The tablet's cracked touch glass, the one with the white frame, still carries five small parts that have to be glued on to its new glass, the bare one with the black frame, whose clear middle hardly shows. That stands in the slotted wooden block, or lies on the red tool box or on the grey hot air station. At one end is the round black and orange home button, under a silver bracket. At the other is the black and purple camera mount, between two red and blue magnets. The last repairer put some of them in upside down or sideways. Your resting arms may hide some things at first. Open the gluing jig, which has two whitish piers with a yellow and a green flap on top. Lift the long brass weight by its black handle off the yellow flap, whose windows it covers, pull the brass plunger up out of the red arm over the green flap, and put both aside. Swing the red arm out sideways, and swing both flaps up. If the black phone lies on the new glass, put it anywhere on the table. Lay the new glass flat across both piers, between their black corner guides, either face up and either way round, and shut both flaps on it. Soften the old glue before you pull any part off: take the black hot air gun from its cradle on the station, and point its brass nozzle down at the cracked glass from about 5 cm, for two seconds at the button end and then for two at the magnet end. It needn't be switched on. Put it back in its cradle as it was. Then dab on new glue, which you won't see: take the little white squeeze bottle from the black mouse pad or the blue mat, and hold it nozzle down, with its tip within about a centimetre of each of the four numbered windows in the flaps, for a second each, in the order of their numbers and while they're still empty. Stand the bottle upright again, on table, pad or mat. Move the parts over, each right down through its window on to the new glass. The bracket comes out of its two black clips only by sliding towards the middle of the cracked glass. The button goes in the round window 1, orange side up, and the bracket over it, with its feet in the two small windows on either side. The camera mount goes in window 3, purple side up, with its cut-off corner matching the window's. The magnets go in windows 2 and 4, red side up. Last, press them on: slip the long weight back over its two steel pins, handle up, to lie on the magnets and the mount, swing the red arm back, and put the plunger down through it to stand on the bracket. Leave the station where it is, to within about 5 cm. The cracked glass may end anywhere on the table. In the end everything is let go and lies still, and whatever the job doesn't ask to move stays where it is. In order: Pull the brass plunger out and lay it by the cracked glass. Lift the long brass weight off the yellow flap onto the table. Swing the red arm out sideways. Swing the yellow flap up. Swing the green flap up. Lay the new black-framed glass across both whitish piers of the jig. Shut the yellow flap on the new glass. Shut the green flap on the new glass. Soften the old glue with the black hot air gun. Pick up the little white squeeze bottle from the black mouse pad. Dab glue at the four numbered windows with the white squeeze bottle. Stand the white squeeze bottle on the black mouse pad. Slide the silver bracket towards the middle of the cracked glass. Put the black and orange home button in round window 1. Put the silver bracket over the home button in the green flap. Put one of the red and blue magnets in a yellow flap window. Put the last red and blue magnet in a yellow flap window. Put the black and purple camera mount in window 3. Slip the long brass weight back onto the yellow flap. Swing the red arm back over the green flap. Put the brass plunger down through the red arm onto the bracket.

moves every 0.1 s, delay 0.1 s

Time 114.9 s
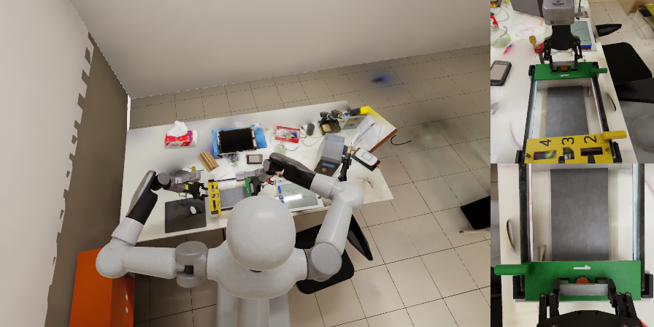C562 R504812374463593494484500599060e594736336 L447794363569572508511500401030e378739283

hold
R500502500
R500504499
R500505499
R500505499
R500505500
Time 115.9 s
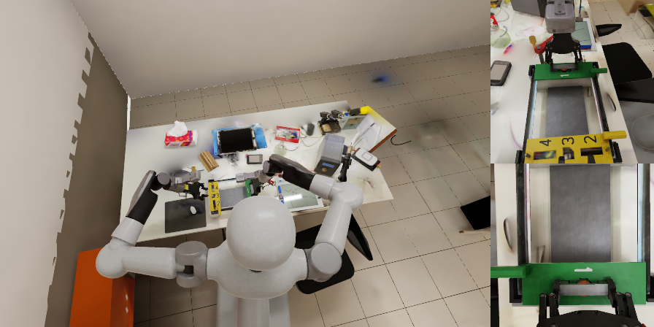C562 R504815374463593494484500599060e594737336 L447794363569572508511500401030e378739283

hold
R500500501500501500514
R500500501500501500508
R500500500500500500506
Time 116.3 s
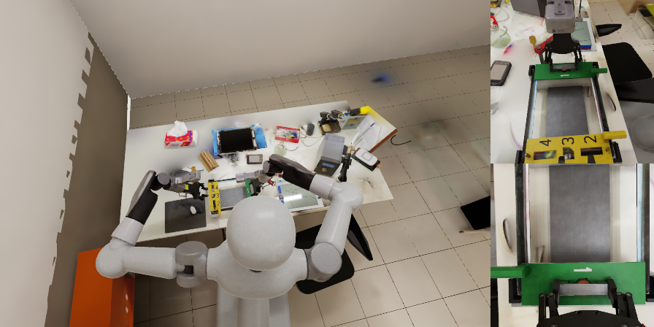C562 R504815374463593494485500599064e594737336 L447794363569572508511500401030e378739283

hold
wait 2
R500492500
R500486500
R513484492501499500494
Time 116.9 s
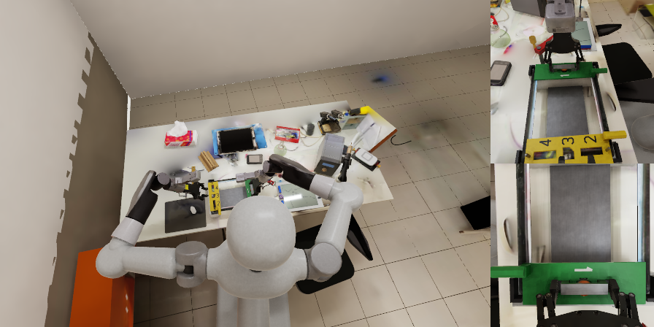C562 R504814374463593494484500599067e595737335 L447794363569572508511500401030e378739283

R527487483501497499494
R543500476502496498488
R550511472503496498488
R555520474502499499490e545509463
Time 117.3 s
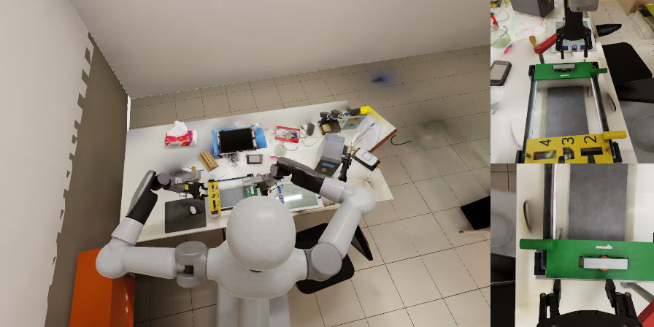C562 R518812364465594495478497598054e607735327 L447794363569572508511500401030e378739283

R555523479e541512460
R556527485497504501500
R557529492496507501500
R546524497496506501500
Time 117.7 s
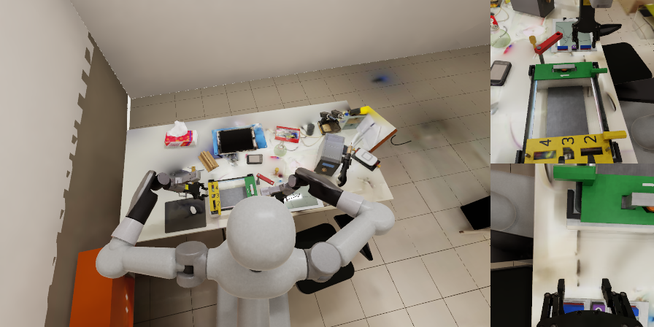C562 R536821359464593495480497598049e619737315 L447794363569572508511500401030e378739283

R534517499498505501500
R517508500
R507504500
hold
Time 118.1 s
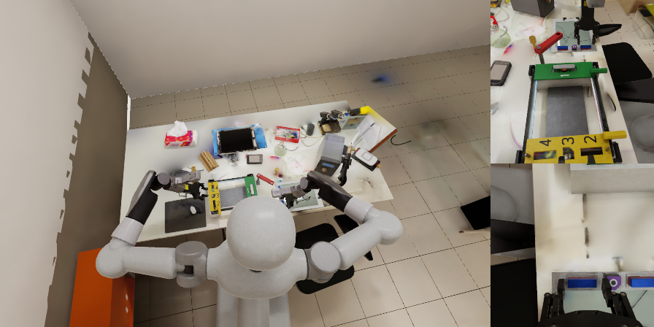C562 R548826358463593495486500599049e624738308 L447794363569572508511500401030e378739283

hold
R501506500
R500511500500501499500
R500514498
R499514498
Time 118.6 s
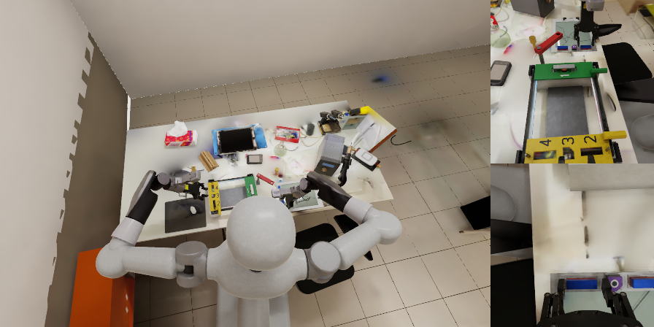C562 R548830358463593496487499599049e624739308 L447794363569572508511500401030e378739283

R500508499499500500494
R500503499499500500494
R500500500500500500488
R499500500500500500488
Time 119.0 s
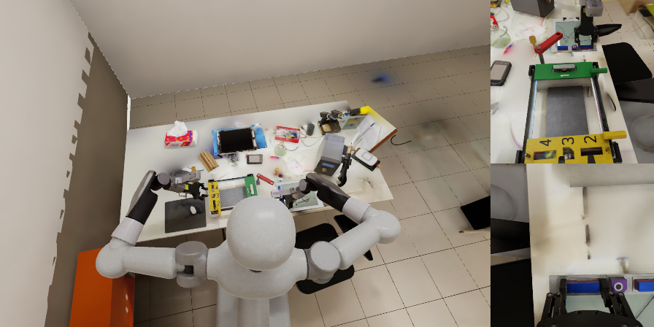C562 R548832358463593495487500599043e623740309 L447794363569572508511500401030e378739283

R499500500500500500488
R499500499500500500494
R499500499500500500494
R500495500500500500494
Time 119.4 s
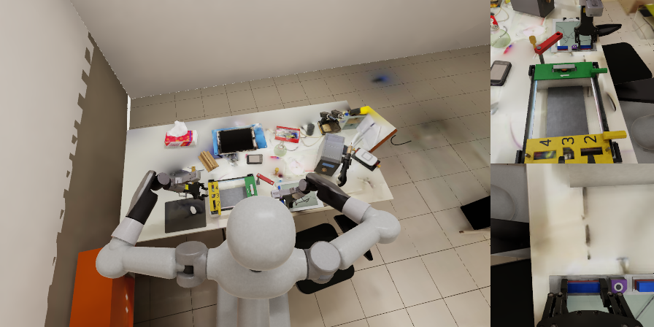C562 R548832358463593495487500599041e624739309 L447794363569572508511500401030e378739283

R500489500500500500504
R493475501497503505500
R486464502495505509500
R477460506491508516500
